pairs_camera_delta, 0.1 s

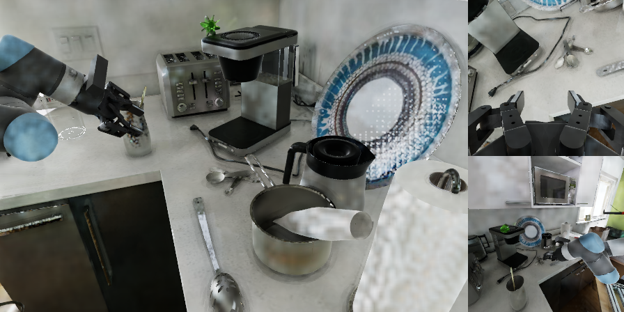R -238 -85 790, 64 36 68, 13 82 -56, 57. Camera 534, -3 -85 -52

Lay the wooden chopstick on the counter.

position x=-57 y=-69 z=+65 rotation rx=-2.2 ry=-6.9 rz=-21.3 grip=+1
